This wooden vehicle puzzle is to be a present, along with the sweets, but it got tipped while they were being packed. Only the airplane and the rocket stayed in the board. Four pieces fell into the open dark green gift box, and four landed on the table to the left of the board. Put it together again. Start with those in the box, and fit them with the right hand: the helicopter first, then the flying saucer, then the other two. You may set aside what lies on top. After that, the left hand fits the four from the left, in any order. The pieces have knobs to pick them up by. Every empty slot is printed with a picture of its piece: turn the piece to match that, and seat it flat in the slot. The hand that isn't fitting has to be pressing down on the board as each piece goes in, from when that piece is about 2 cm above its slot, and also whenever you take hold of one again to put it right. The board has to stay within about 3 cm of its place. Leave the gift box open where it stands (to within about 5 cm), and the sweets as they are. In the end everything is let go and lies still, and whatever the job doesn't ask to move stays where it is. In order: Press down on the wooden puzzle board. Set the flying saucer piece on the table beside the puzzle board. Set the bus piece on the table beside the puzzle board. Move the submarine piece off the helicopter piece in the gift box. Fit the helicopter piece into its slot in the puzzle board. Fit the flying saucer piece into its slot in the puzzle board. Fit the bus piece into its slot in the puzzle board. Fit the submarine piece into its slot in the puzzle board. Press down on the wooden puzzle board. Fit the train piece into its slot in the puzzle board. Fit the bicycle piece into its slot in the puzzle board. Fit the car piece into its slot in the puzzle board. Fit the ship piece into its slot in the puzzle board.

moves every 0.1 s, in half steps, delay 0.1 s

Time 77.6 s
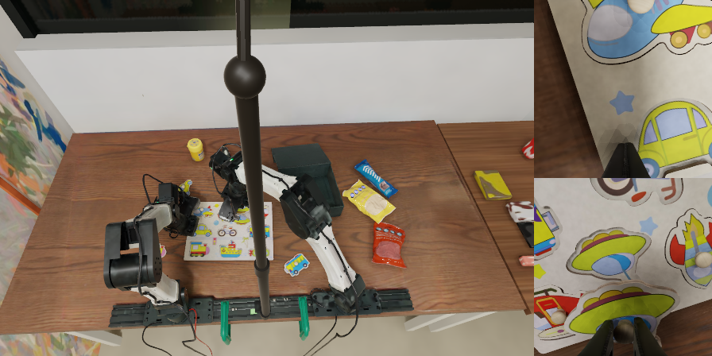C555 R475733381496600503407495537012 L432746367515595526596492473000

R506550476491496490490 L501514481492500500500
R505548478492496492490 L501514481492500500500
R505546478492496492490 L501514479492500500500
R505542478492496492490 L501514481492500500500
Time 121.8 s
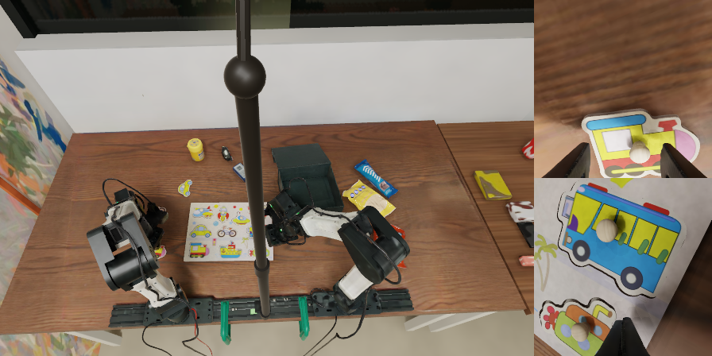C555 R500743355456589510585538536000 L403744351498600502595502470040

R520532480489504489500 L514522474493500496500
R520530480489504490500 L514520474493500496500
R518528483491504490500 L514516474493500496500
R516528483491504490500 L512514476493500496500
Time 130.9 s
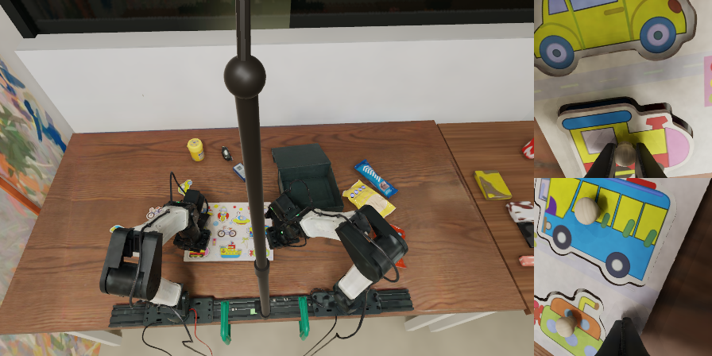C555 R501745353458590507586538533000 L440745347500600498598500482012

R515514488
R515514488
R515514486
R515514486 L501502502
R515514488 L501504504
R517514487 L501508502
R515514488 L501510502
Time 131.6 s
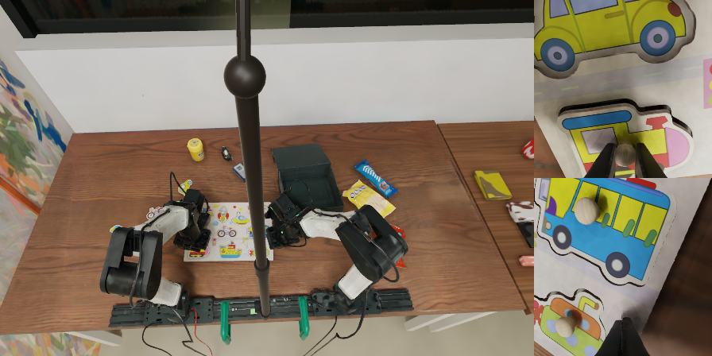C555 R501745353458590507586538533000 L440745348500600498598500482012

R515514486 L501508502
R515514486 L499506498
R515514486 L499504498
R515514488 L499504498
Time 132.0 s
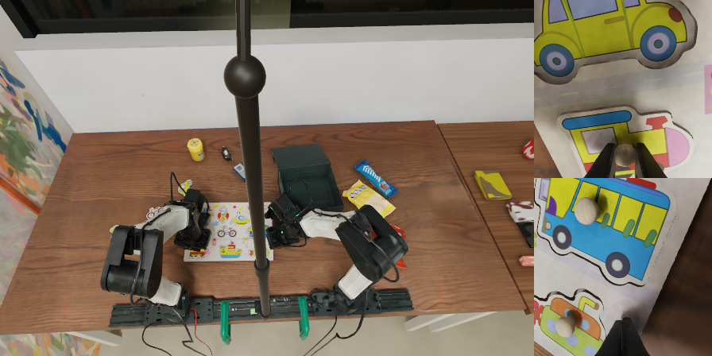C555 R501745353458590507586538533000 L440745348500600498598500482012

R515514488 L499504498
R515514488 L499504498
R515514486 L499504496
R515514486 L499504496
R515514488 L498504494
R517514487 L498504494
R515514488 L498504494
R515514486 L498504494
R515514486 L498504494
R515514488 L498506494
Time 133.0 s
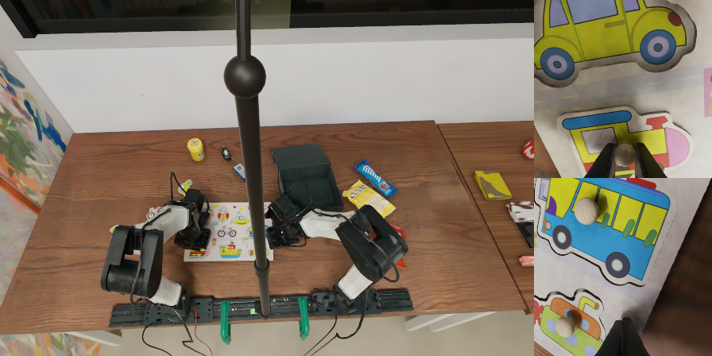C555 R501745353458590507586538533000 L440745349500600499598500482012

R517514487 L498506494
R515514488 L499506496
R515514486 L499504496
R515514486 L499504496
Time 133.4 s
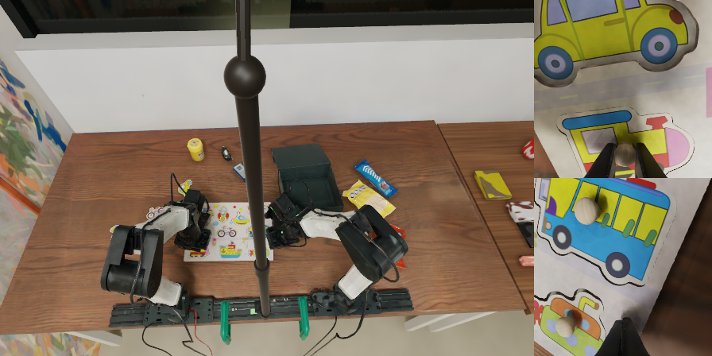C555 R501745353458590507586538533000 L440746348500600499598500482012

R515514488 L499504496
R515514488 L499504496
R515514488 L499504496
R515514486 L499504496
R515514486 L499504496
R515514488 L499504496
R517514487 L499504496
R515514488 L499504496
R515514486 L499504496
R515514486 L499504496
R515514488 L500500500500500500521
R515514488 L501496504502500499521
R517514487 L503490510506500500516
R515514488 L500484516508498500500
R515514486 L499456519508500500500
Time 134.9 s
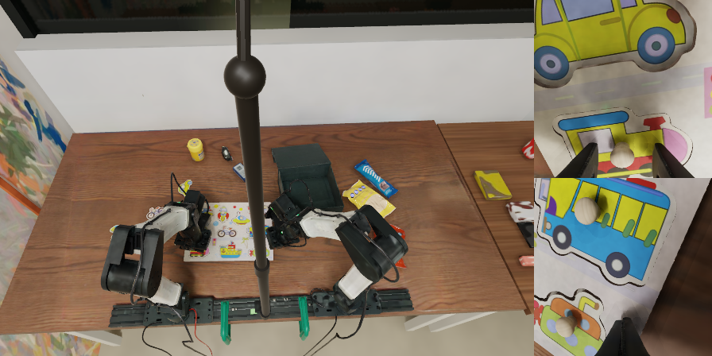C555 R501745353458590507586538533000 L441746348501600499598499482032

R515514486 L497428521508500500500
R515514486 L474420544507500502509
R515514488 L456426574511502501509
R515514488 L452446569507504502500
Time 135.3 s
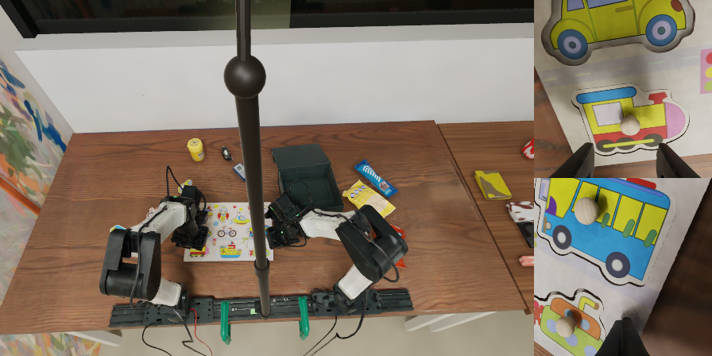C555 R501745353458590507586538533000 L438740349501600496599499485038

R515514488 L446466562503508503500
R515514488 L440476563503510503500
R515514486 L436478569503510503500
R515514486 L434478569503510503500
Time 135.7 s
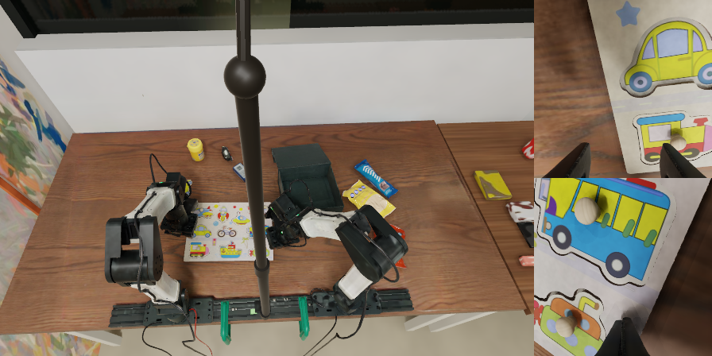C555 R501745353458590507586538533000 L429737358501600495599499486040

R515514488 L432478570503510505500
R517514487 L431478568503510505500
R515514488 L431478568503510505500
R515514486 L427480569502510506500
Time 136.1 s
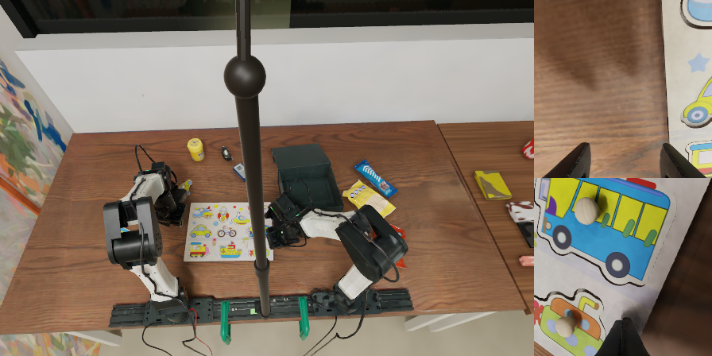C555 R501745353458590507586538533000 L419737366500600493599498485040

R515514486 L431480566502508506500
R515514488 L429480567502508506500
R515514488 L427480567502508506500
R515514488 L429480567503508505500
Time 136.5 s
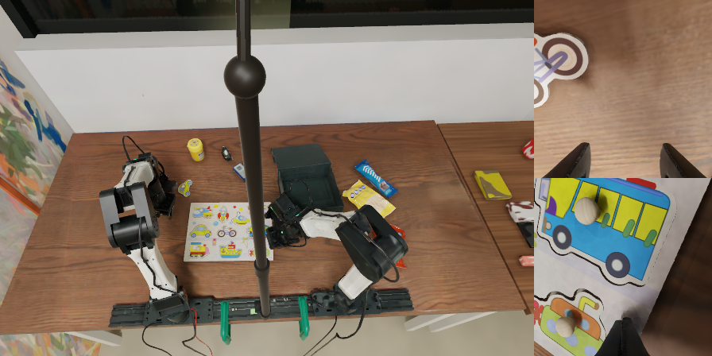C555 R501745353458590507586538533000 L408737375500600490599499483040

R515514486 L435496559503508505500
R515514486 L443506550503508505500
R515514488 L451514542501506504500
R517514487 L458510538502506506500
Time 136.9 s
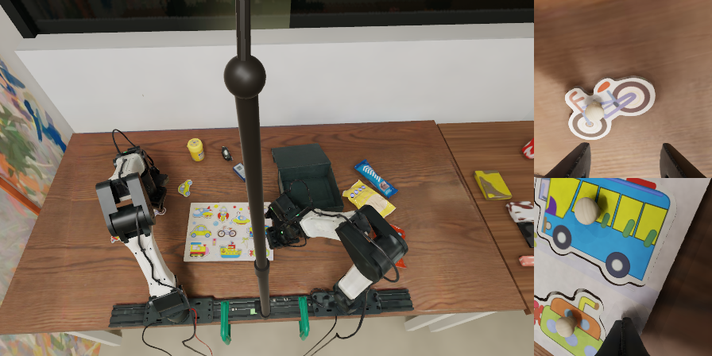C555 R501745353458590507586538533000 L399740382499599489598499482040

R515514488 L469498531503504505500
R515514486 L482496519503506505500
R515514486 L489498513503506503500
R515514488 L490502511503506503500
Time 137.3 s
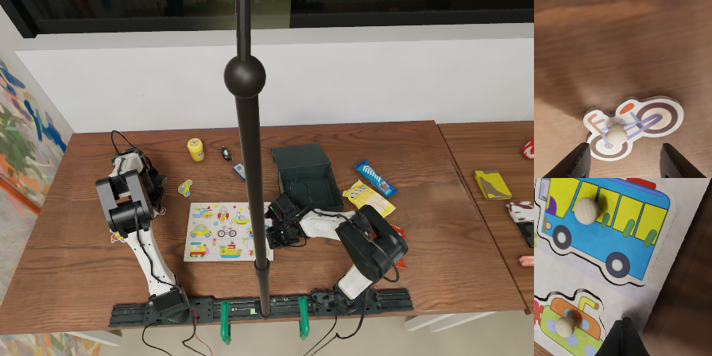C555 R501745353458590507586538533000 L396743384499599488598498480040

R515514488 L493506506
R515514488 L496510499498504501500
R515514486 L497510495496504501500
R515514488 L497512495
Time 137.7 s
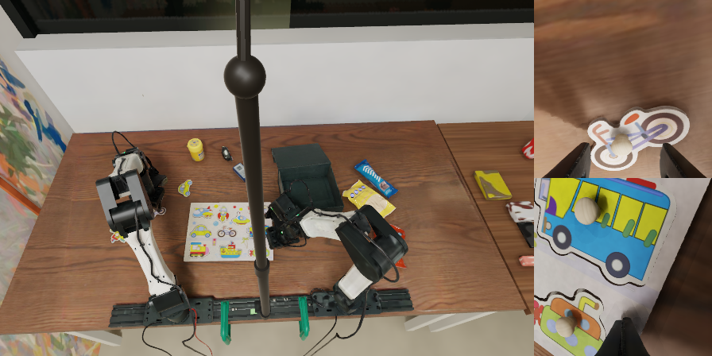C555 R501745353458590507586538533000 L396745385499599489598499479040

R515514488 L495512497
R515514488 L496508499
R515514486497500495500 L496504499
R515514486 L496500499
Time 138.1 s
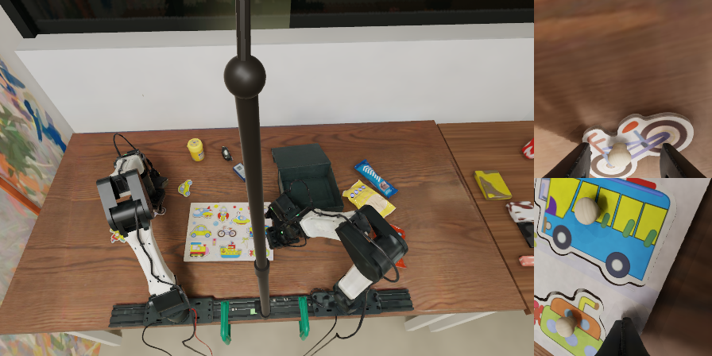C555 R501745353458590507586538533000 L396747385499599488598499478040

R515514486 L496498501
R515514486497500495500 L496498499
R515514488 L496498501
R515514488
R515514486
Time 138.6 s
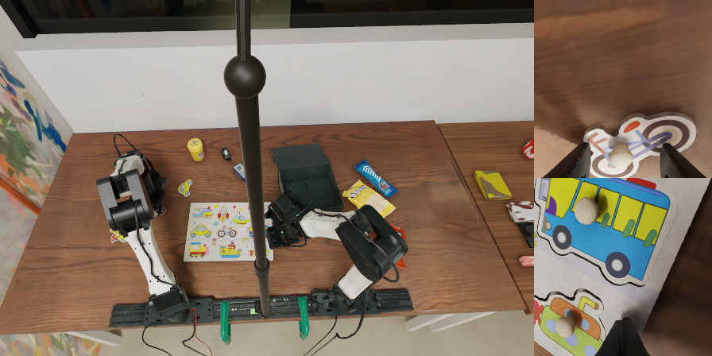C555 R501745353458590507586538533000 L396747384498599488597499478040

R515514486
R515514486
R515514486
R515514486497500495500
R515514486 L499498502
R515514486 L499498504502500499460
R515514486 L499498502500500500460
R515514486 L501498502501500498485
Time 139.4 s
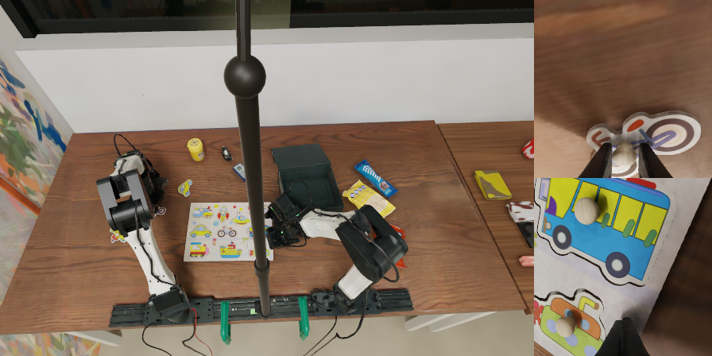C555 R501745353458590507586538533000 L395747384497599487597500477014

R515514486 L502494506501500498490
R515514486 L503494503501500498490
R515514486 L501494504502500499490
R515514486 L503450512508506500490
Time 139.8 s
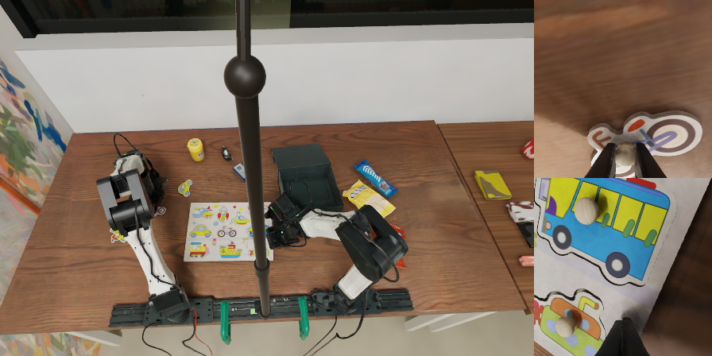C555 R501745353458590507586538533000 L395747384497599487597500477012

R515514486 L503408520513510503490
R515514488 L530408513513516503490
R515514488 L553418505516518504490
R515514486 L577434488511522501490
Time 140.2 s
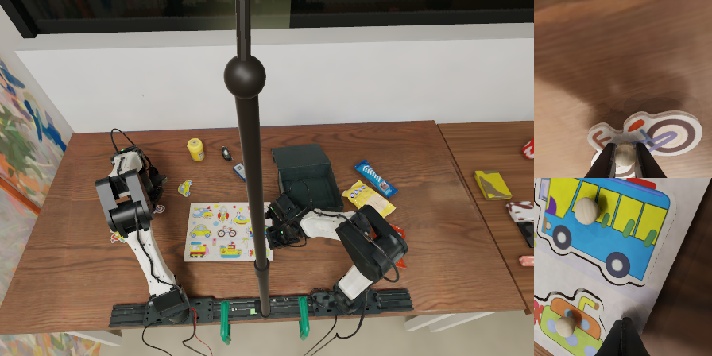C555 R501745353458590507586538533000 L396740384497599487597500474012

R515514486 L573458480504518499490
R515514486 L577474478502516499490
R515514486 L581480476504514499490
R515514486 L597478476506516500490
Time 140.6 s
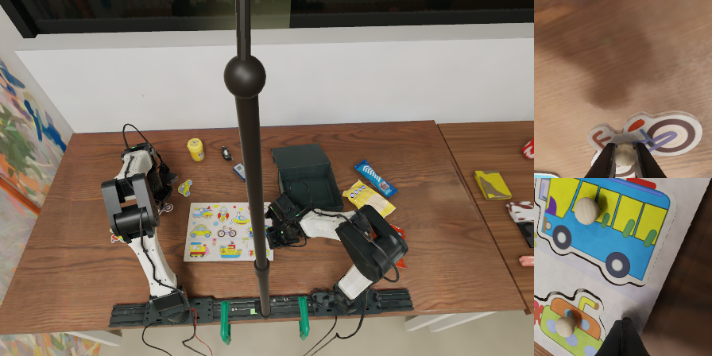C555 R501745353458590507586538533000 L406736382496599487593499464012

R515514486 L571474487510510499490
R515514488 L569474488510508499490
R515514488 L576478482508508500490
R515514486 L593480475506512498490
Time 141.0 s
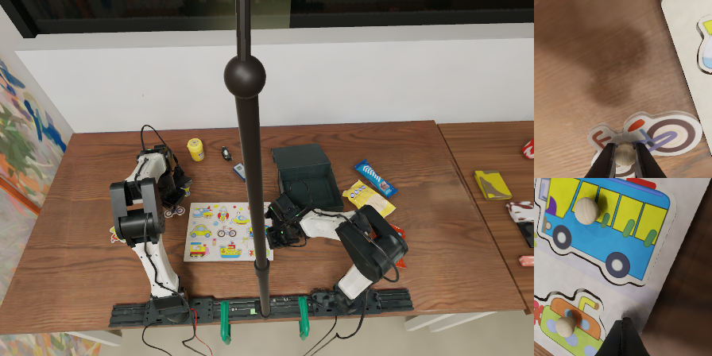C555 R501745353458590507586538533000 L417735379494599488590500457012

R515514486497500495500 L574480482508508498490
R515514486497500495500 L570480483508506498490
R515514486497500495500 L577480479508506498490
R515514486 L595480475508512498490
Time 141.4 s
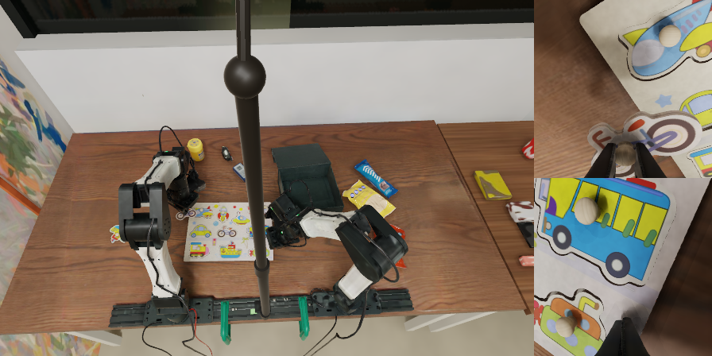C555 R501745353458590507586538533000 L428735377493599488587500450012

R515514486497500495500 L573482480507508496490
R515514486 L571482479507506496490
R515514486 L576484474505506497490
R515514488 L593482469505510497490
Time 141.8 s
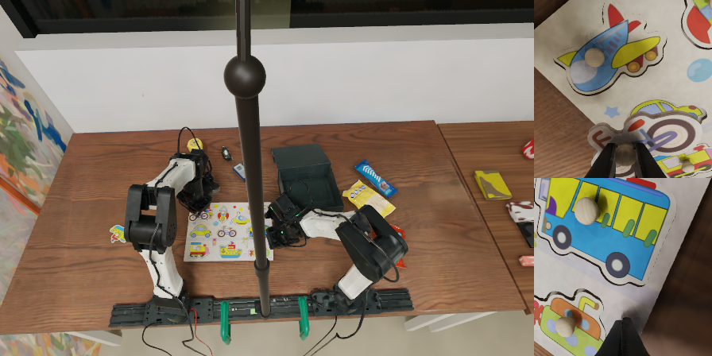C555 R501745353458590507586538533000 L440734374491599489583501444012

R515514488497500495500 L572482475505506495490
R515514486 L563492473503504495490
R515514486 L559500472503504495490
R515514486497500495500 L564506468501508496490
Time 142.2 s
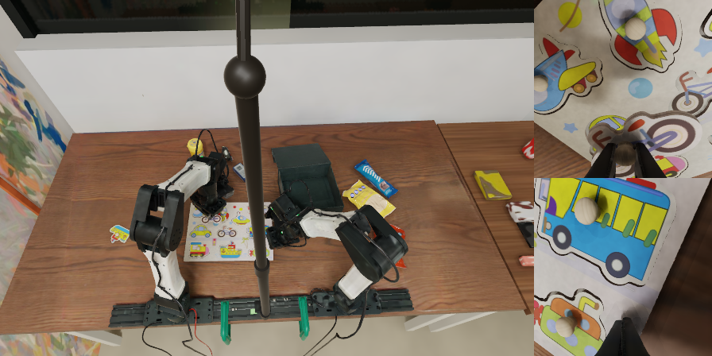C555 R501745353458590507586538533000 L450734372490599490579502439012

R515514486 L559506472501506496490
R515514486497500495500 L549506475499504496490
R515514486 L538508478
R515514486 L527514478
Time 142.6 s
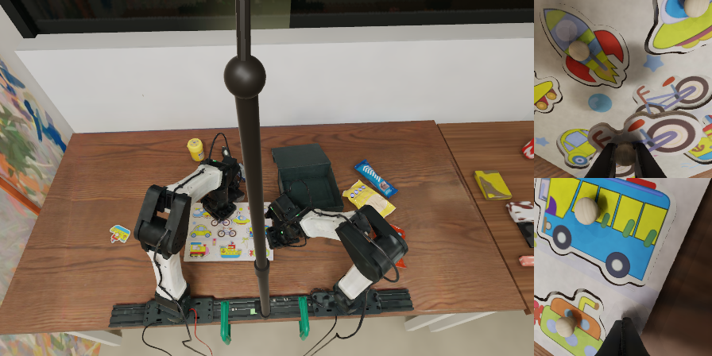C555 R501745353458590507586538533000 L458735370490599491576502435012

R515514486497500495500 L520520480
R515514486 L517524477
R515514486 L517524477
R515514486 L516522475
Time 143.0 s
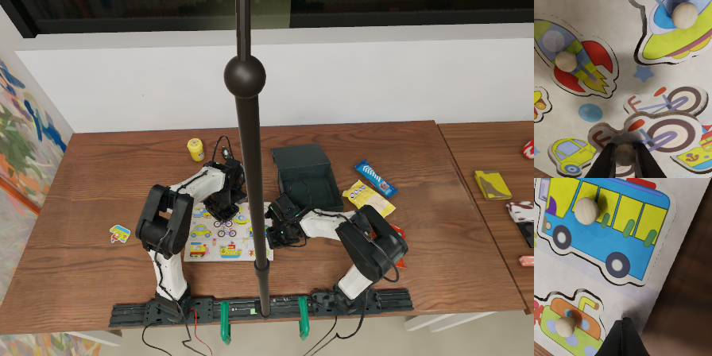C555 R501745353458590507586538533000 L459737369490599492576502435012

R515514486 L515520477
R515514486497500495500 L515518477
R515514486497500495500 L513514480
R515514486 L513510480
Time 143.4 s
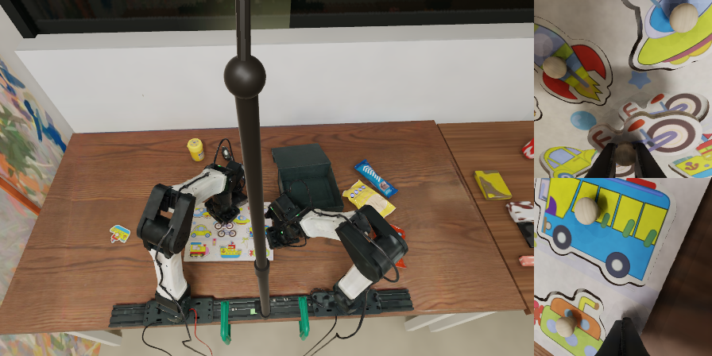C555 R501745353458590507586538533000 L460739369490599492576502435012

R515514488 L511508480
R515514488 L511506480
R515514486 L511506480
R515514486497500495500 L512506482
R515514486 L511504487
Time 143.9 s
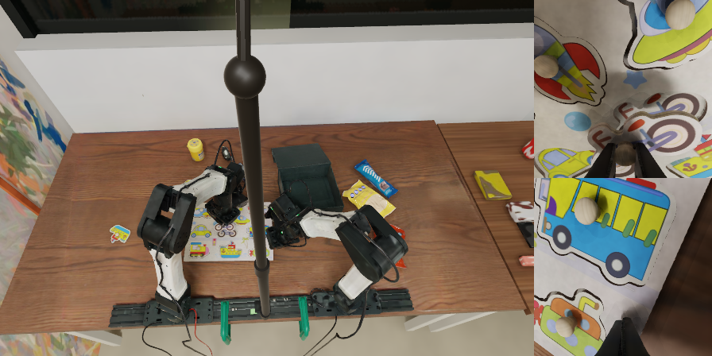C555 R501745353458590507586538533000 L460740368490599491576502435012

R515514486497500495500 L508500492
R515514486 L503498497
R515514486 L502496499
R515514486497500495500 L501496502
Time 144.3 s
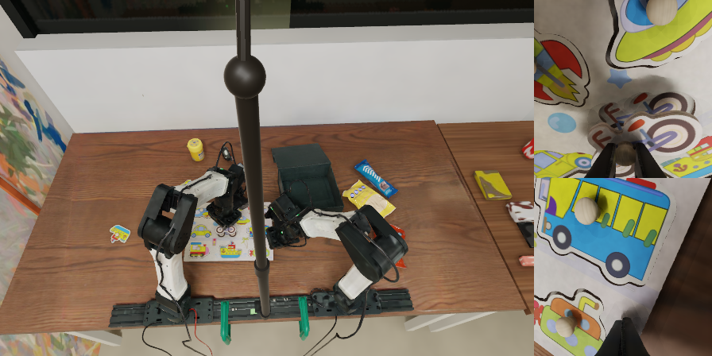C555 R501745353458590507586538533000 L461741366491599489576500436012

R515514486497500495500 L501496502
R515514486 L501496502
R515514486497500495500
R515514486 L501496502
R515514486 L501496502
R515514486
R515514486 L501496502
R515514486497500495500 L502506501502504499490
R515514488 L504514499
R515514488 L503518497500506500490
R515514486 L500514494
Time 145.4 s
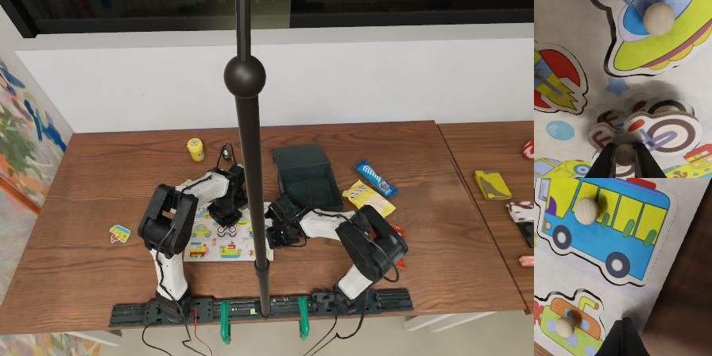C555 R501745353458590507586538533000 L462742366492599491576500435012

R515514486497500495500 L499514496
R515514486497500495500 L497516495
R515514486497500495500 L497516495
R515514486497500495500 L496516493
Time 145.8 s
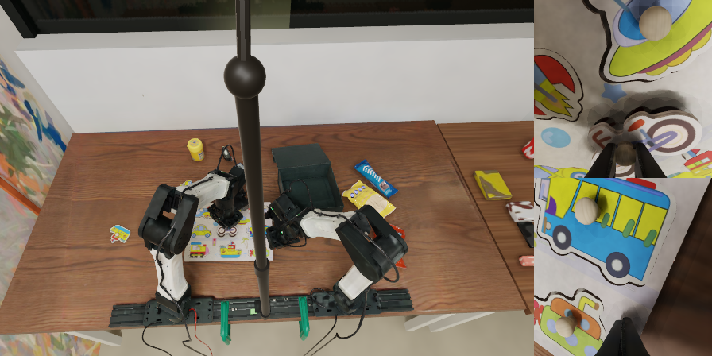C555 R501745353458590507586538533000 L462743366492599492576501435012

R515514486 L496516493
R515514486 L495518489
R515514486 L495516491
R515514486 L496512493
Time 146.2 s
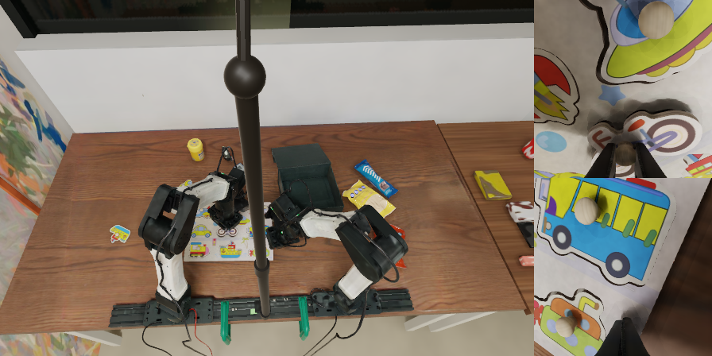C555 R501745353458590507586538533000 L462744366492599492576501435012

R515514486497500495500 L497510497
R515514486497500495500 L497510497
R515514486 L497510497
R515514486 L497510495
R515514486497500495500 L497508495
R515514486497500495500 L497508495
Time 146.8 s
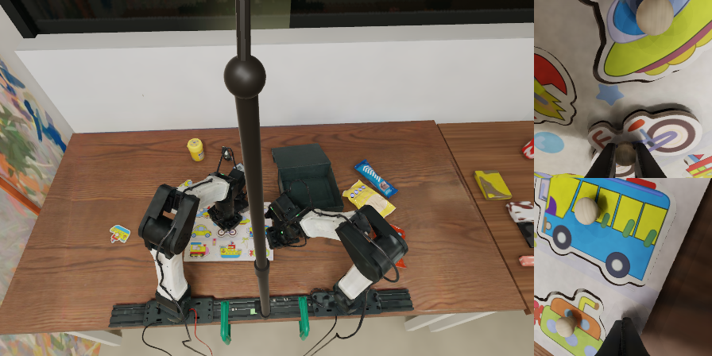C555 R501745353458590507586538533000 L462745365492599492575500434012

R515514488 L498508499
R515514488 L498506499
R515514486 L498506499
R515514486
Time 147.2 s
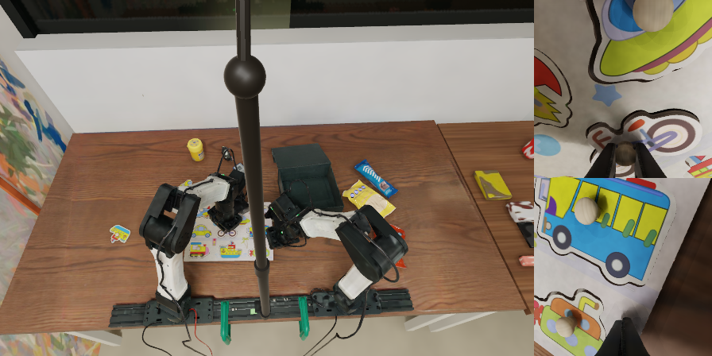C555 R501745353458590507586538533000 L462746365491599490575500434012

R515514486497500495500
R515514486497500495500
R515514486497500495500
R515514486497500495500 L498504501
R515514486497500495500
R515514486
R515514486
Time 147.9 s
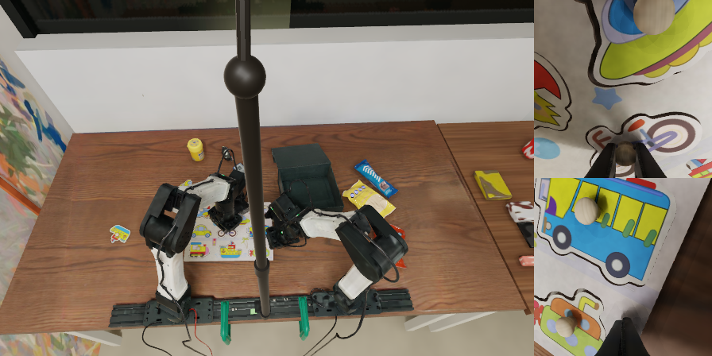C555 R501745353458590507586538533000 L462746365492599491575500434012

R515514486497500495500
R515514486497500495500
R515514486497500495500
R515514486497500495500
R515514486497500495500
R515514486497500495500
R515514486497500495500
R515514486497500495500
R515514486497500495500
R515514486497500495500
R515514488 L502496501502500499522
R515514488497500495500 L503492505502500499522
R515514486497500495500 L505486511506500498516
R515514486497500495500 L505480517508500500500
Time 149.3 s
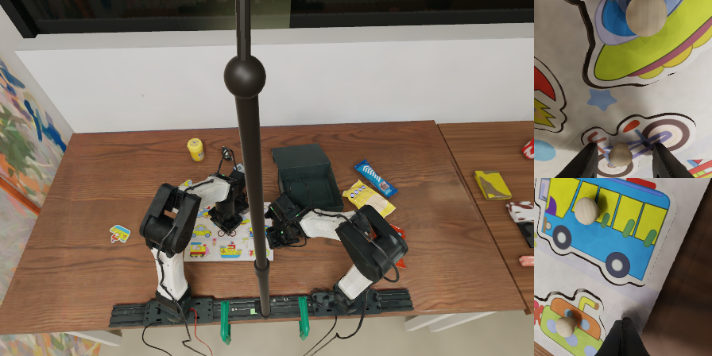C555 R501745353458590507586538533000 L462746365493599490575499434032

R515514486497500495500 L501460520510490499500
R515514486497500495500 L498440523512480499500
R515514486 L491420536516464498508
R515514486497500495500 L488404555524454496508
R515514486 L476416573526446495500
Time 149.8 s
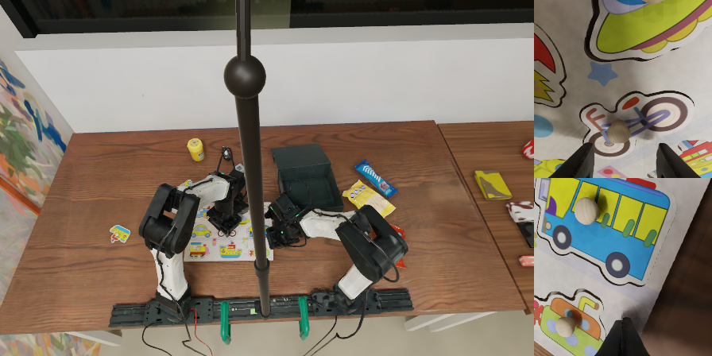C555 R501745353458590507586538533000 L461743364491599487580499440038

R515514486 L465438578520444499500
R515514486497500495500 L456456582518446499500
R515514486 L449468588516446500500
R515514486497500495500 L464476566513462501500
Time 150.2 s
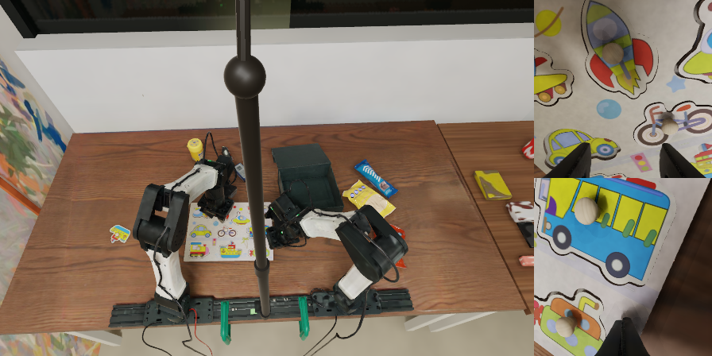C555 R501745353458590507586538533000 L455737373495600492593502463040

R515514486497500495500 L462478566513462501500
R515514486497500495500 L457474573513460501500
R515514486497500495500 L464474566513466501500
R515514486497500495500 L458476567513462501500
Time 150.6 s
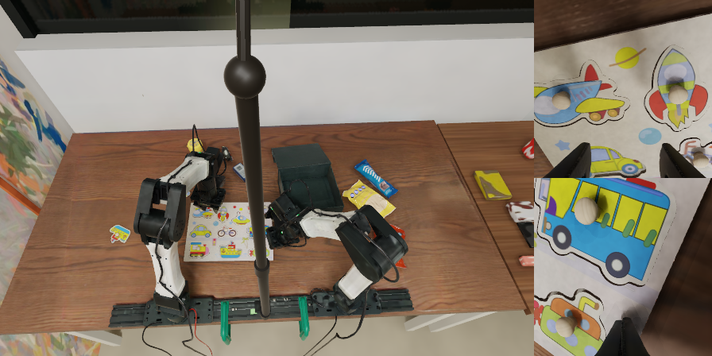C555 R501745353458590507586538533000 L448737381496600493598503481040

R515514486497500495500 L455474572513458501500
R515514488497500495500 L461474564512466499500
R515514488497500495500 L457474565512462499500
R515514486497500495500 L454474570512460499500
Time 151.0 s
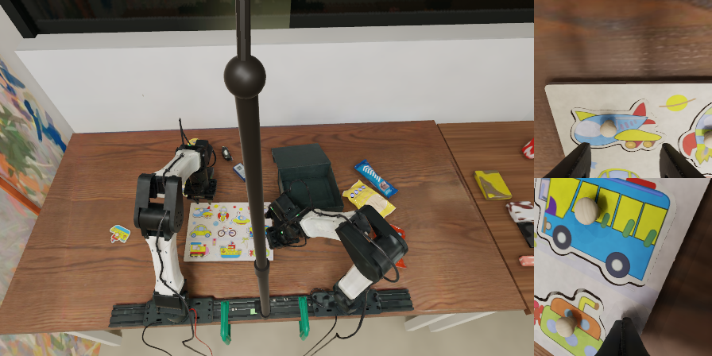C555 R501745353458590507586538533000 L442737389496600494600503498040

R515514486 L465474563512466499500
R515514486497500495500 L459476563510462499500
R515514486497500495500 L454474570510458497500
R515514486497500495500 L463476564512466499500
